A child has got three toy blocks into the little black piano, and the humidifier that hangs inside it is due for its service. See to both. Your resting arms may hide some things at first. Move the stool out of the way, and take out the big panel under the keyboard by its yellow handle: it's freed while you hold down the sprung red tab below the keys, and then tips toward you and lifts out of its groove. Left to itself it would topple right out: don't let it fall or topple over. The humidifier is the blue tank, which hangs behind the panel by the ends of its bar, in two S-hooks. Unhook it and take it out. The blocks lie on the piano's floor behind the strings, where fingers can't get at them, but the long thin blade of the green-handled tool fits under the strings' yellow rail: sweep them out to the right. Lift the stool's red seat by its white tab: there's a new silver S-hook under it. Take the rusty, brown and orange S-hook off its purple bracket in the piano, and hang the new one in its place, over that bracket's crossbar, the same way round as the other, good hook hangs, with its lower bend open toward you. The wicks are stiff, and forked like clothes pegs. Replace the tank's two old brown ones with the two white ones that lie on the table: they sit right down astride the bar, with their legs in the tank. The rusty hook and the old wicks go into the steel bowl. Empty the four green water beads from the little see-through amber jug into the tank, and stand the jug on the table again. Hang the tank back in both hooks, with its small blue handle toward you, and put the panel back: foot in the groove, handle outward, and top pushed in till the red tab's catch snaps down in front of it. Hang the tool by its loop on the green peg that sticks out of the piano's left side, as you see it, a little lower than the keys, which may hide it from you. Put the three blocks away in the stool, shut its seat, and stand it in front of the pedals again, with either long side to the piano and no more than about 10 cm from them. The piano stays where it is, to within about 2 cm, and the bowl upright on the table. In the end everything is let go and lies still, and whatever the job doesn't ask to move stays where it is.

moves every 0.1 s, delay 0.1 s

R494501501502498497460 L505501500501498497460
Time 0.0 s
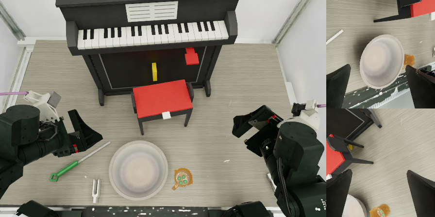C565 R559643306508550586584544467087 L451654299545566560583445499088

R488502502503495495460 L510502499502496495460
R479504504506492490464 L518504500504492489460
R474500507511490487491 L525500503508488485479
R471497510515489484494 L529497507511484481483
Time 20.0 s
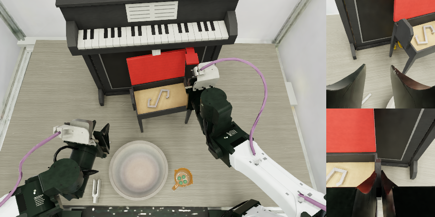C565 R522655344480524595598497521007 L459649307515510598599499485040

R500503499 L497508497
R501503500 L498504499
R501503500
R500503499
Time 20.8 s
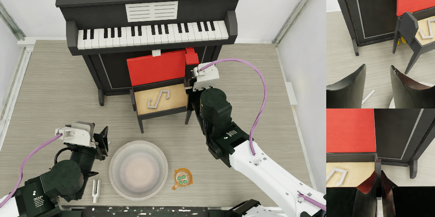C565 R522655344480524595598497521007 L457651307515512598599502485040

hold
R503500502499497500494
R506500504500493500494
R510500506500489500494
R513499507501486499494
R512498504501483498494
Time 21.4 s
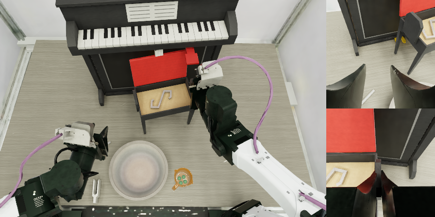C565 R525656345477526594597499524007 L457651307515512598599502485040

R509495501502481498494
R510494494503479499494
R511495487503478499494
R513494475503481499494
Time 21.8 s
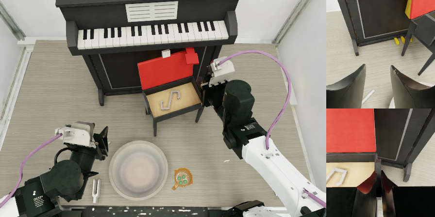C565 R531657347466527590593499536007 L457651307515512598599501485040

R513493465503483499494
R513493457503487499494
R516495455502489499494
R525498462500494498494
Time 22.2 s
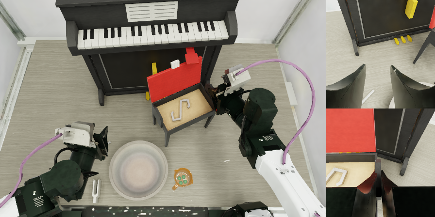C565 R538655338457524587589499545007 L457651307515512598599501485040

R531501469498497498494
R525505479497498498494
R527508487496500498494
R529509493496501499494
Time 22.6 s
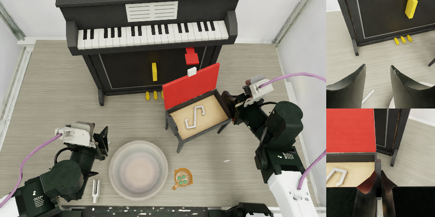C565 R549652331459522588590497543007 L457651307515512598599501485040

R530508496496501499494
R535504499498503499494
R534501501498503499494
R530499502498502500494
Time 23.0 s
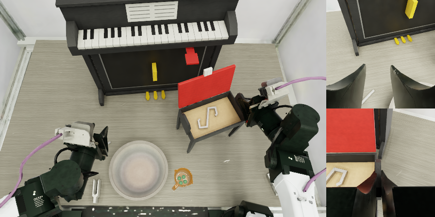C565 R560654331466524591593498536007 L457651307515512598599501485040

R533496504499503500494
R535491505500503499494
R532489505501502499494
R535489505501503499494
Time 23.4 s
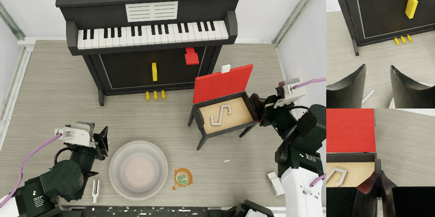C565 R573655332474525593596499527007 L457651307515512598599501485040

R535490505500503499494
R532491505500502499494
R535490509501504499494
R535491511501504499494
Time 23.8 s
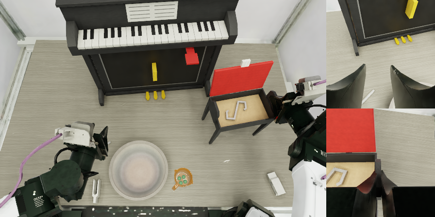C565 R586653333482525595598498519007 L457651307515512598599501485040

R532492511501504500494
R533490519502507499494
R532488526502509498494
R529488528503510498494
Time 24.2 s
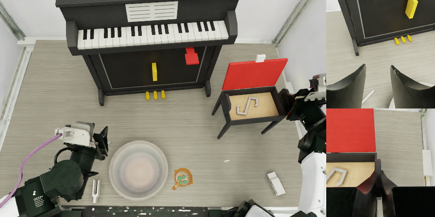C565 R596654337489527596599499511007 L457651307515512598599501485040

R530489534502513499494
R528490536503515500494
R524489536503514500494
R523492533503514499494
